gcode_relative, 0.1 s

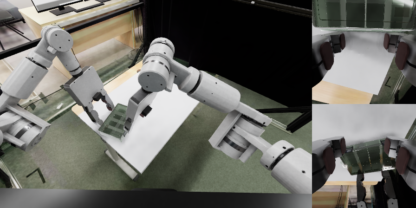R 466 101 79, 11 26 -96, -82 57 6, 101. L 533 275 25, -9 -22 -97, -93 37 1, 101. Base. Head 0 50. Camera 60 -1 717, 64 0 -77, 1 -100 1

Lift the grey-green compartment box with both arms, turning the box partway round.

T1 G91 G1 X1.9 Y3.7 Z1.1 A1.7 B1.6 C-6.3 S101.0
T2 G91 G1 X0.1 Y0.4 Z0.0
